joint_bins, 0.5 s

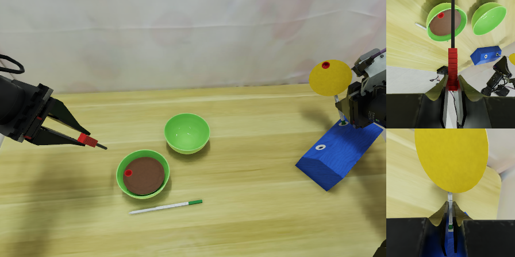R joints -18 77 30 20 -26 -32, 364 -369 112, 89 16 -42, 30 -91 30, 5. L joints -3 78 71 -71 26 -63, 237 193 208, 16 -45 -88, 80 -46 38, 14. Camera -4 45 544, 58 -9 -81, -9 -99 5

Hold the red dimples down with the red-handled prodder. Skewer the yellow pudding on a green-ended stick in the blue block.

127 128 130 125 128 128 0 128 128 128 128 128 128 0
